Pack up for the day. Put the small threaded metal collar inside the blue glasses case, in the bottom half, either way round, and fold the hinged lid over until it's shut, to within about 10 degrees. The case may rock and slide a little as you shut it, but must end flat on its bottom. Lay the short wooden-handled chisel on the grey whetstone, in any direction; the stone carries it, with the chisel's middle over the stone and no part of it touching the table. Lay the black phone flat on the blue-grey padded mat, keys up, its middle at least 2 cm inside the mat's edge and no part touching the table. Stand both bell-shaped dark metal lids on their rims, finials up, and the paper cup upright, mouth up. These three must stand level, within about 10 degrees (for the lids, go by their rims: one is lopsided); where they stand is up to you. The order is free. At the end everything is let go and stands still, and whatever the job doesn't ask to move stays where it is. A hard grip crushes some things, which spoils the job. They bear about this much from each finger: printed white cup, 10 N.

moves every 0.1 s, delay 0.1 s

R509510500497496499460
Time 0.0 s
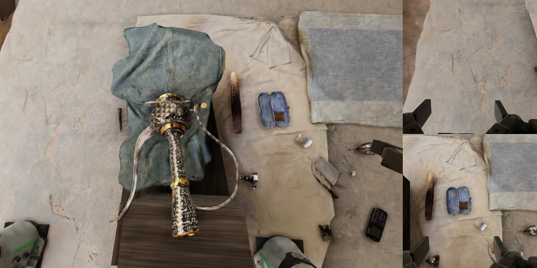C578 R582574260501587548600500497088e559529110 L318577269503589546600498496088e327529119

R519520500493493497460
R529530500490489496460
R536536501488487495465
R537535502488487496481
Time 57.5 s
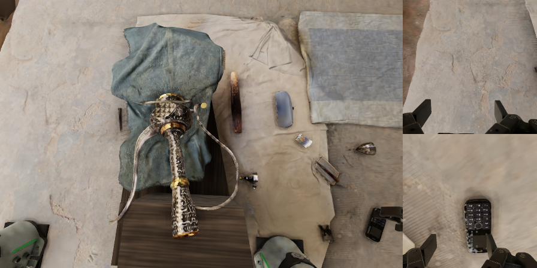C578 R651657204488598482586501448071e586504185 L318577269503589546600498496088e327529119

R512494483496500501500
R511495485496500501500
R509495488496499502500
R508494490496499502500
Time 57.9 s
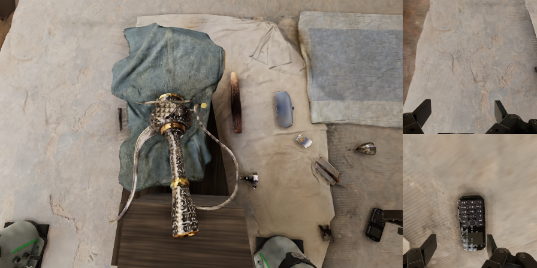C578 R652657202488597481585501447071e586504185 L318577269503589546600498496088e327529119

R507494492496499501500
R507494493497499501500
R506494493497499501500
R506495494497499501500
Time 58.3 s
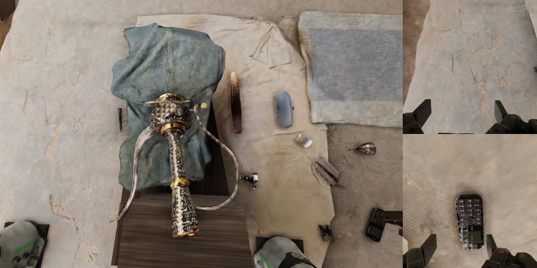C578 R653657201487597480585501448071e586505186 L318577269503589546600498496088e327529119

R505496495
R503498497
hold
hold
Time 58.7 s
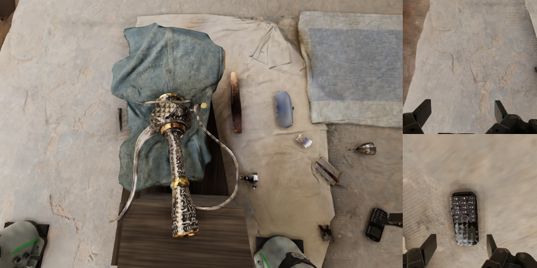C578 R654656200486597478586500448071e587505186 L318577269503589546600498496088e327529119

R498501501
R498501501
hold
hold
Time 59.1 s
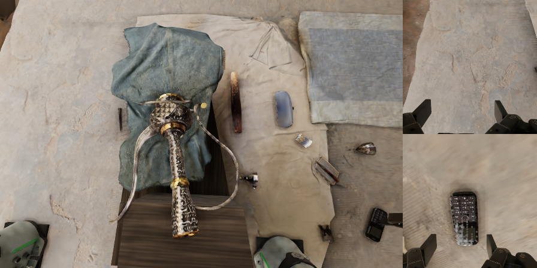C578 R654656200487596477586500449071e587505187 L318577269503589546600498496088e327529119

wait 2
R500510499501498500500
R500521497501494500500
R500528497501494500500
R499533497501496500500
R498531498
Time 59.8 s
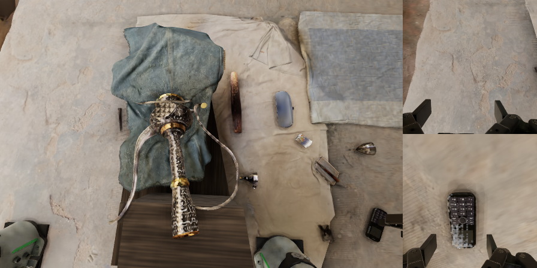C578 R654660199488596476588500453071e588507191 L318577269503589546600498496088e327529119

R498528499
R498522500
R499516501
R499510503503501500500
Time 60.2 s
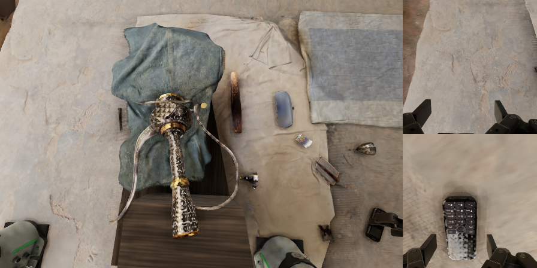C578 R654667197488596474589498454071e591510198 L318577269503589546600498496088e327529119

R500506504504501500500
R500504505504501500500
R500503505504501500500
R500503505504501500500
R500503505504501500500
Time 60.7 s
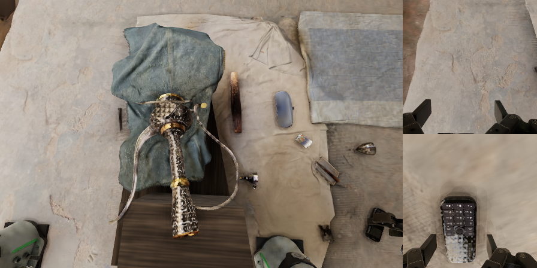C578 R654668197488596474589498454071e592510199 L318577269503589546600498496088e327529119

R499503504503500500468
R499502502502500500468
R498501501501500500470
R498501500501500500487
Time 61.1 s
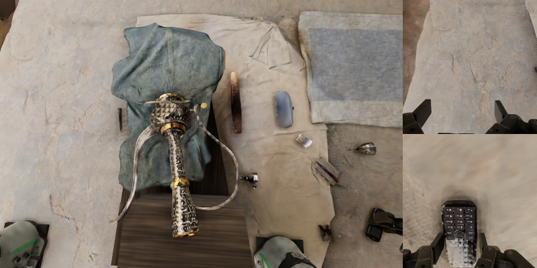C578 R654668198488597477589500454046e592510199 L318577269503589546600498496088e327529119

R498501500501500500494
R498501500500500500494
R498501500500500500494
R498501500
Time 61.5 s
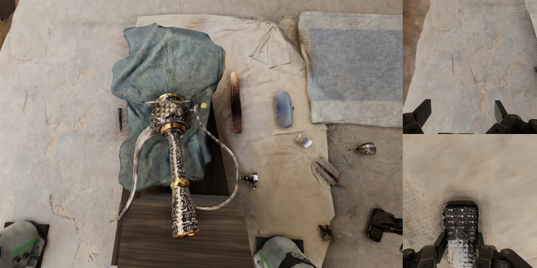C578 R654668198488597477589500454046e592510199 L318577269503589546600498496088e327529119

R498501500
R498501500
R498501500
R498490500500500500460
R498479500
R498465500
R497452500
